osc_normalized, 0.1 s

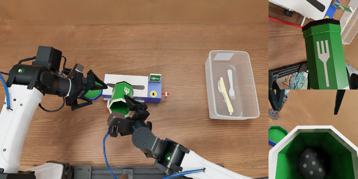R 231 16 231, 81 52 -26, 54 -51 67, 72. L 266 101 248, 3 -71 -70, 36 -64 68, 93. Camera 53 -32 861, 35 1 -94, -1 -100 -1

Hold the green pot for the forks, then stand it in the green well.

[0.004, -0.004, 0.004, 0.000, 0.000, 0.000, 0.32, 0.013, -0.052, -0.029, -0.052, 0.033, 0.010, -0.99]
